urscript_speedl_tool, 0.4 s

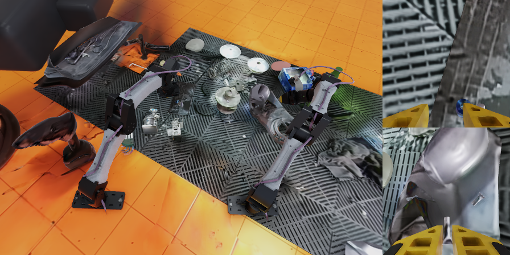R 472 754 652, -51 73 45, 85 36 38, 7. L -85 791 704, 10 92 38, 98 -15 10, 29. Camera 848, 2 84 54, 100 -2 0

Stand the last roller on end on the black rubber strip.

speedl(in_tool([-0.008, 0.023, 0.020, -0.02, 0.01, 0.03]), a=5) # right
rq_move(254) # right
speedl(in_tool([-0.012, 0.018, 0.009, 0.00, -0.04, 0.00]), a=5) # left
rq_move(178) # left
